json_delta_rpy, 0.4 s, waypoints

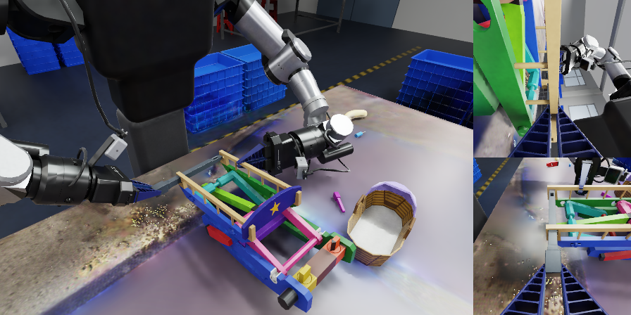R 228 -156 92, 5 86 -50, 99 3 15, 22. L 296 47 106, -22 -98 -3, -13 0 99, 9. Camera 720 -321 550, -61 51 -60, 64 77 0

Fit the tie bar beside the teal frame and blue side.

{"right": {"position": {"x": 0.0, "y": 10.9, "z": 0.3}, "rotation": {"roll": -0.1, "pitch": 0.0, "yaw": 0.0}, "grip": 0.00}, "left": {"position": {"x": 0.0, "y": -0.2, "z": 0.1}, "rotation": {"roll": -0.1, "pitch": -0.1, "yaw": 0.0}, "grip": 0.00}}
